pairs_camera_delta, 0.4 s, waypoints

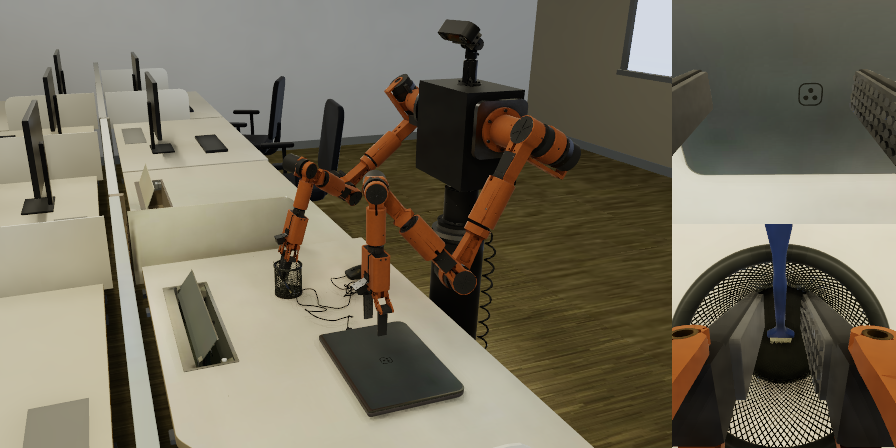R -160 149 1955, -26 94 23, -40 -32 86, 21. L 90 237 1499, 1 93 36, -33 -33 88, 73. Camera 880, 0 -94 -34

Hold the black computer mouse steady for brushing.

R: position x=-1 y=+2 z=+0 rotation rx=-0.1 ry=+0.1 rz=-0.2 grip=+1 | L: position x=-2 y=+1 z=+1
